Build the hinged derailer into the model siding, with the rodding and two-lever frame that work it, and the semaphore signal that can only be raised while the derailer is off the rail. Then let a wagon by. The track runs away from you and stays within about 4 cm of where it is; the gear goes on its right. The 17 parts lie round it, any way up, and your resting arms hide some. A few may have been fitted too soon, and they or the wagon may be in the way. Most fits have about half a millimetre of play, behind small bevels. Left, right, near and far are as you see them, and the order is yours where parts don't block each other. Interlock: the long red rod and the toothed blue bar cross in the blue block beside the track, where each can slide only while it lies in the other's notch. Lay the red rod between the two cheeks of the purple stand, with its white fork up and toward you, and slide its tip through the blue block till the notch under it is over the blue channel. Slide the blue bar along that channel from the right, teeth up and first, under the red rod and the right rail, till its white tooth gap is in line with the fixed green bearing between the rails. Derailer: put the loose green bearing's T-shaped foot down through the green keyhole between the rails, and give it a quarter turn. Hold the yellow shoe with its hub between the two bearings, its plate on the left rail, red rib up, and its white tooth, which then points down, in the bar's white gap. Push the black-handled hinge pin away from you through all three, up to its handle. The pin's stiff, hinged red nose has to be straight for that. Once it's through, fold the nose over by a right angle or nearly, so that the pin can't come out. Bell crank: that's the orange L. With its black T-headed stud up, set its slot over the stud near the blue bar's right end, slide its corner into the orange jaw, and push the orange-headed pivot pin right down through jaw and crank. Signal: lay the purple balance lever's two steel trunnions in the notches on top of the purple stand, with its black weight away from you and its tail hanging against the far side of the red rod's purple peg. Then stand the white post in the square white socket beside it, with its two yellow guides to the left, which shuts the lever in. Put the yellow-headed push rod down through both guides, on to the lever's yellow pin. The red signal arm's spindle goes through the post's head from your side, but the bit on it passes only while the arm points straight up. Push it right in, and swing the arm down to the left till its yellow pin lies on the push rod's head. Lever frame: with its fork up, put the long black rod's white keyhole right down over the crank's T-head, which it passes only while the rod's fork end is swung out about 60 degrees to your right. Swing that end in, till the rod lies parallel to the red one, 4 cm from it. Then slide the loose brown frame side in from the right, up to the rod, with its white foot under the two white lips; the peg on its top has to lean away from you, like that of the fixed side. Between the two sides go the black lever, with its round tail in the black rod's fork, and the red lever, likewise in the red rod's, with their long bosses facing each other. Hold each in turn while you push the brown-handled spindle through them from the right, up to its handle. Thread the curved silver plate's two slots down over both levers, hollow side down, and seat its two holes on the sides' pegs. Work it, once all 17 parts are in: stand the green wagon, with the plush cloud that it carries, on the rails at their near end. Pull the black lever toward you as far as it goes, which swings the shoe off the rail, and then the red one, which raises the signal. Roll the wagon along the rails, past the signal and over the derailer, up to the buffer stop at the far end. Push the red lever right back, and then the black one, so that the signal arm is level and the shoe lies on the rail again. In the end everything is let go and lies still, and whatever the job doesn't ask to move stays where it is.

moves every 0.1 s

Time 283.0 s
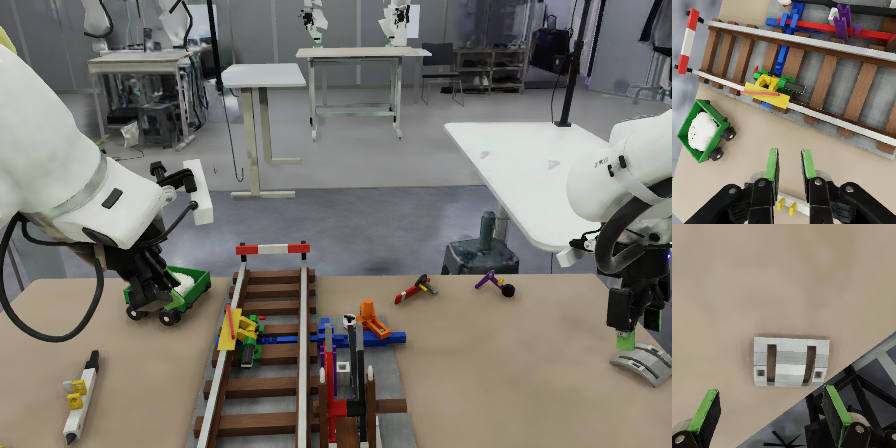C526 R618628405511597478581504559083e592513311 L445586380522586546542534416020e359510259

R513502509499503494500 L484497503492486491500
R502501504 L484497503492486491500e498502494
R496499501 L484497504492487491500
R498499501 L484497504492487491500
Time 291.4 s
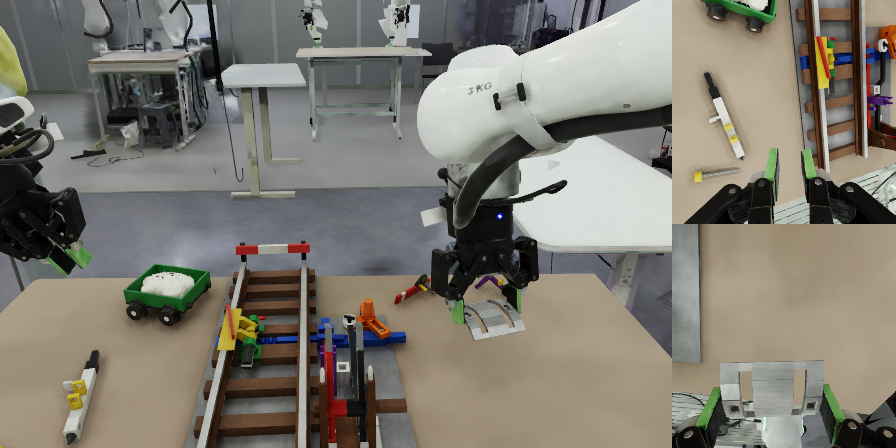C526 R546603386507597477596500527076e585507294 L413581388540589520591459498020e360509260

R470488493499504500490
R470487493499504500490
R470488494500504500490
R470488493500504499490
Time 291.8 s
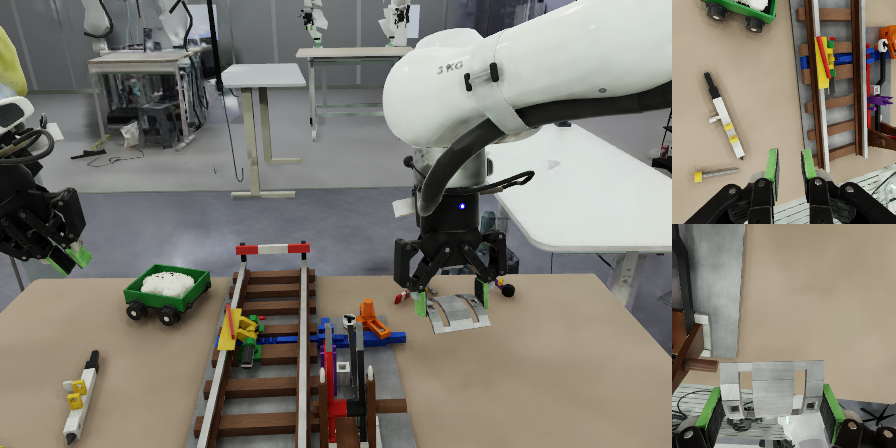C526 R534598382505597476598500521076e583507294 L413581388540589520591459498020e360509260

R470487493499504499490
R470487494499504499490
R469488494499505500490
R469489493500505500490
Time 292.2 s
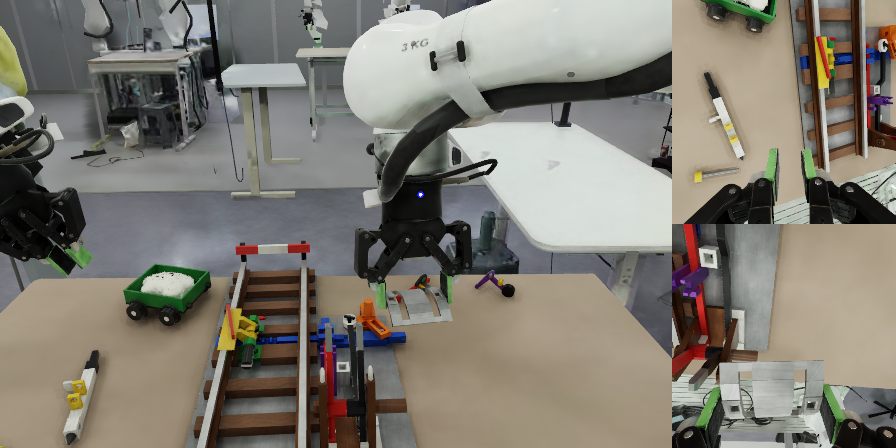C526 R521593379503597475599500515076e580508296 L413581388540589520591459498020e360509260

R469492493500504500490
R470495493499504499490
R482499496
R485499498500502499490
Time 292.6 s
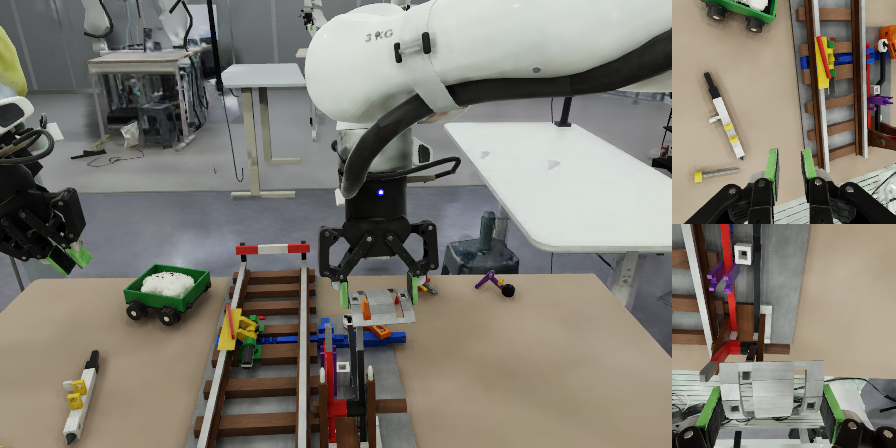C526 R510591377503597475599500511076e576509298 L413581388540589520591459498020e360509260

R484499497500503500490
R479498495
R486500498500502500490
R492502500
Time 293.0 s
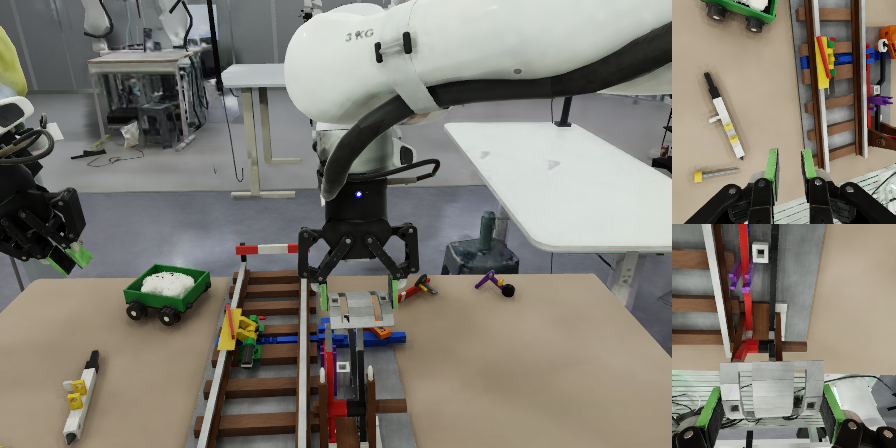C526 R504591375502597475600500508076e575510299 L413581388540589520591459498020e360509260

R493504499
R492505498499501499490
R493505499
R494503500500501500490
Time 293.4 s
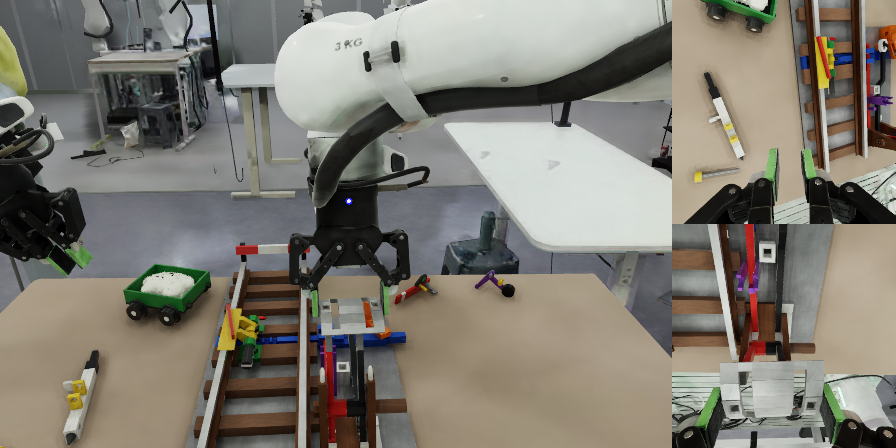C526 R501593375502597474600500507076e573510300 L413581388540589520591459498020e360509260

R494502499
R494504498500502500490
R496503499
R499501501
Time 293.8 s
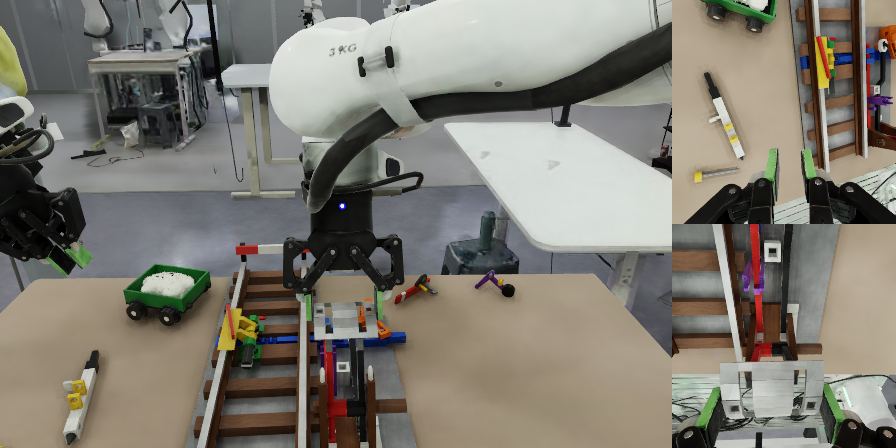C526 R499594374501597474600500505076e573511300 L413581388540589520591459498020e360509260

hold
hold
hold
hold
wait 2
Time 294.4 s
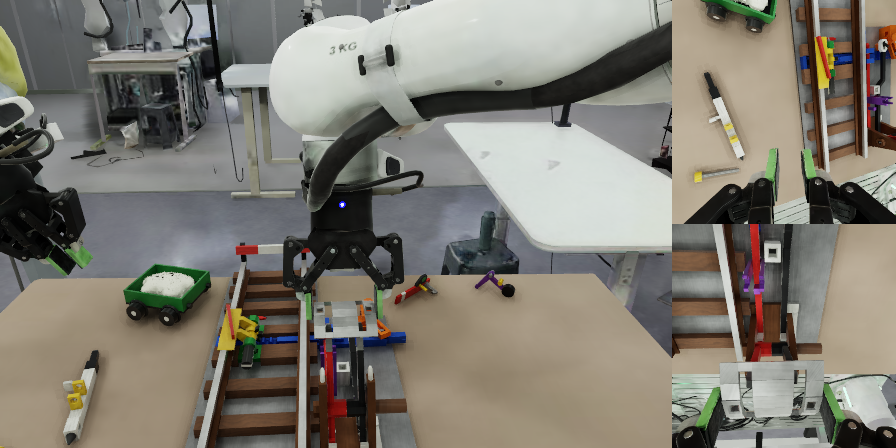C526 R499594374501597474600500505076e573511300 L413581388540589520591459498020e360509260

hold
R500502499501499500490
R499504498
R500506498
R501507498
R501506497
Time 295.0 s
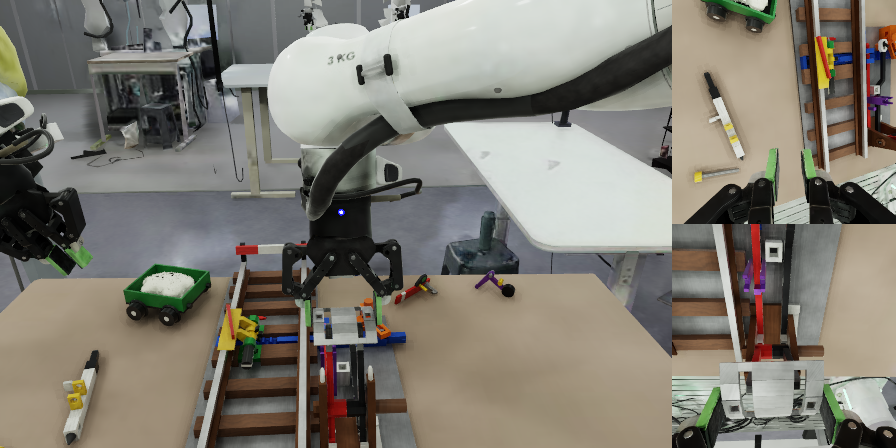C526 R499596373502597475600500506076e573511300 L413581388540589520591459498020e360509260

R501505497
R500505497
R500505498
R500506497
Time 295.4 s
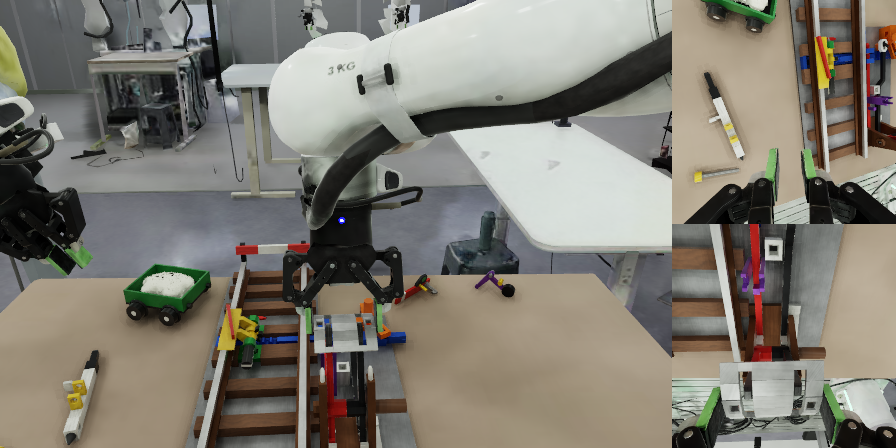C526 R499598372502597475600500506076e573510299 L413581388540589520591459498020e360509260

R500505497
R500503498
hold
hold
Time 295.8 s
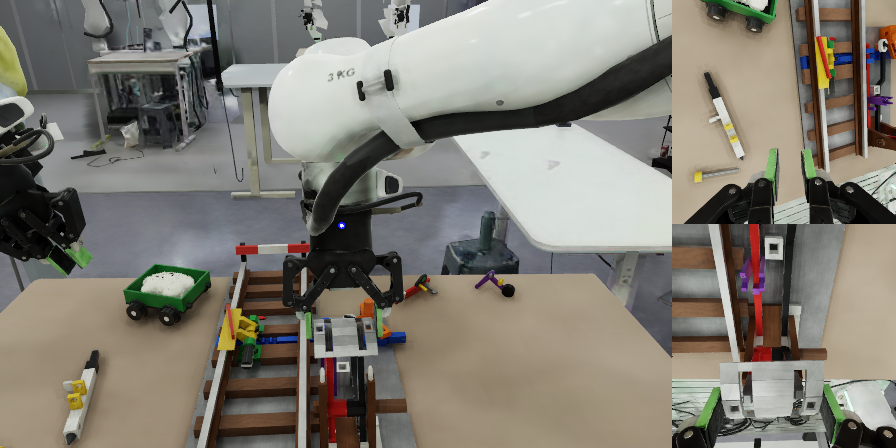C526 R499599372502597475600500506076e573510299 L413581388540589520591459498020e360509260

hold
R501504496
R501508493
R500511491
R500509493
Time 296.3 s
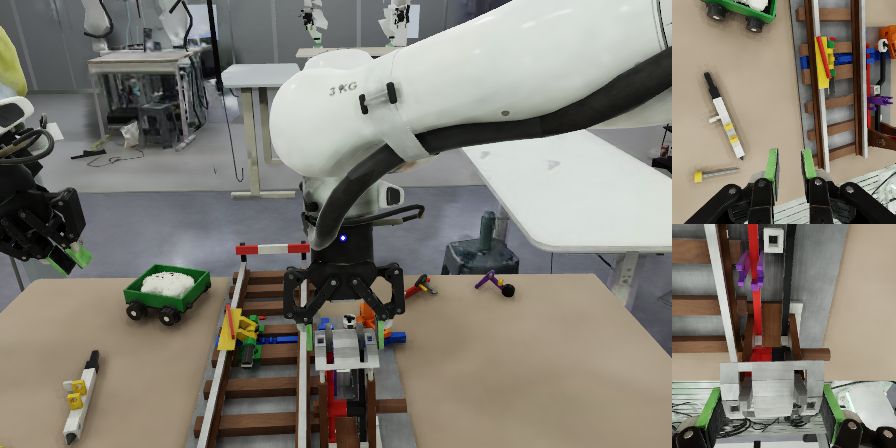C526 R500602369502597475600500506076e574510298 L413581388540589520591459498020e360509260

R500505496
R501504496
R500504495
R500504496
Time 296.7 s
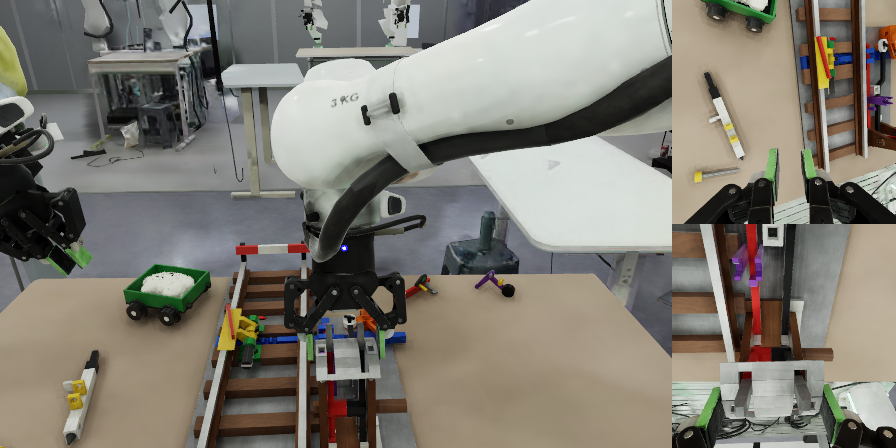C526 R500604368502597475600500506076e574509297 L413581388540589520591459498020e360509260

R500503497
R500503496
R500504495
R500504495
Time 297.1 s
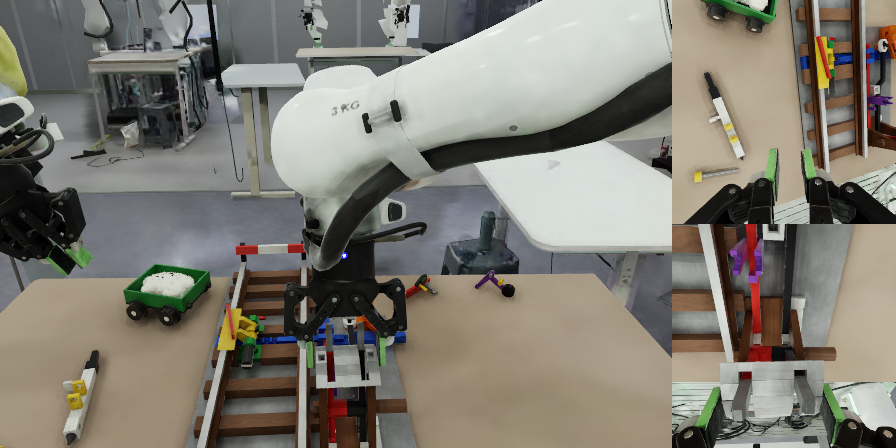C526 R500606366502597475600500506076e575509296 L413581388540589520591459498020e360509260

R500502497
hold
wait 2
R500502499
R500504498
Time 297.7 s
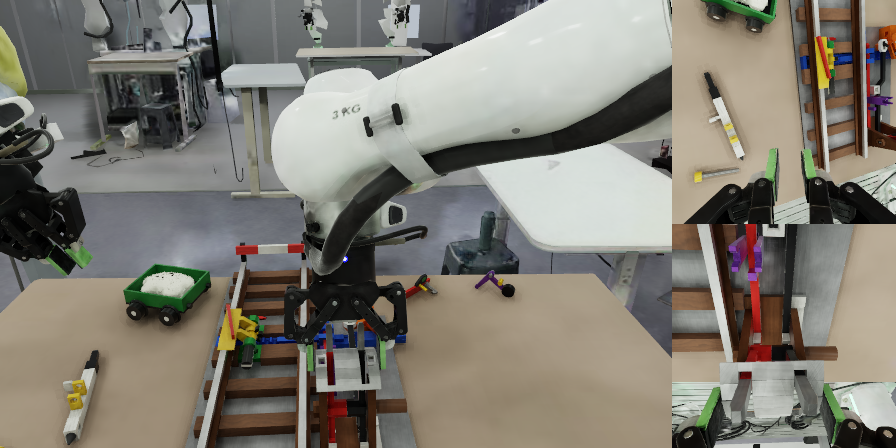C526 R500607365501597475600500506076e575509296 L413581388540589520591459498020e360509260

R500505498
R500505498
R500504498
R500505498
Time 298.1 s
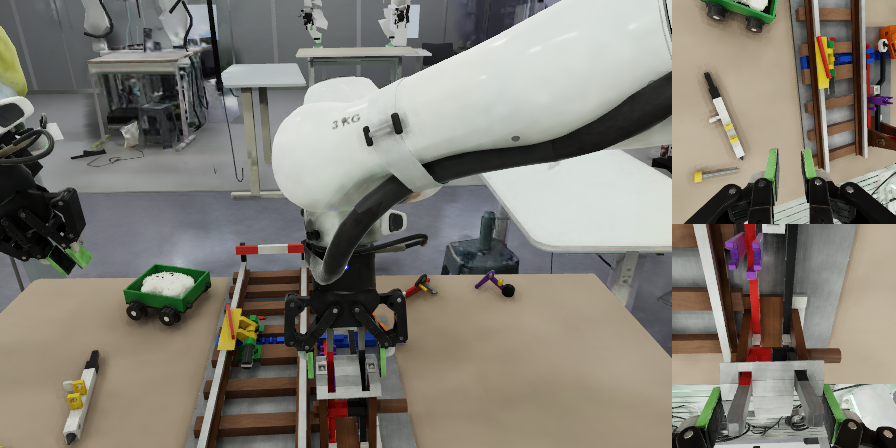C526 R500608364501597475600500506076e575509296 L413581388540589520591459498020e360509260

R500505498
R500504498
R500504498
R500505498
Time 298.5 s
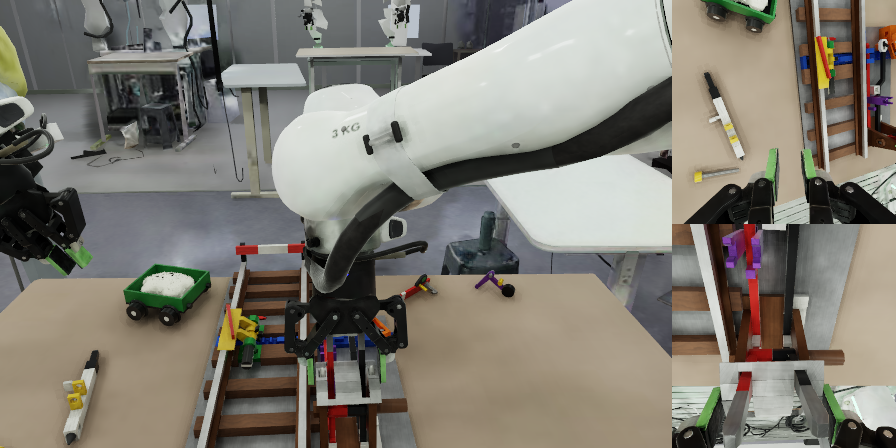C526 R500610364501597475600500506076e575509295 L413581388540589520591459498020e360509260

R500503498
R500502499
R500502499
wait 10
R500502500500500499514
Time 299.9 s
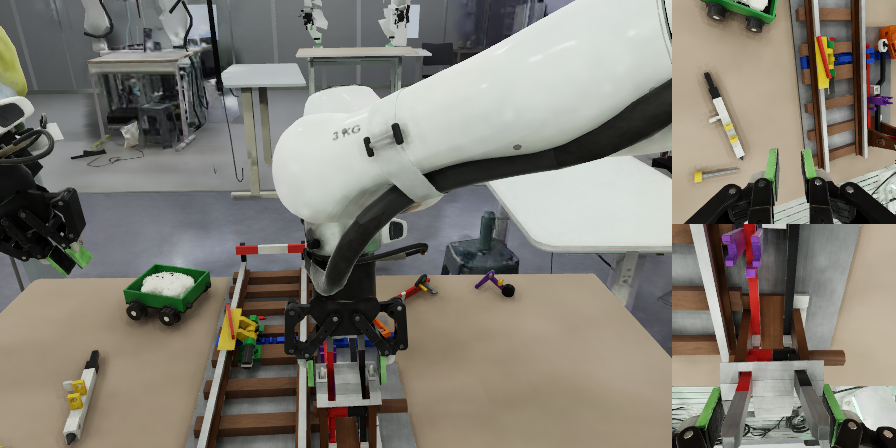C526 R500610363501597475600500506076e575509295 L413581388540589520591459498020e360509260

R500502500500500499507
R500502500500500499507
hold
R501498502
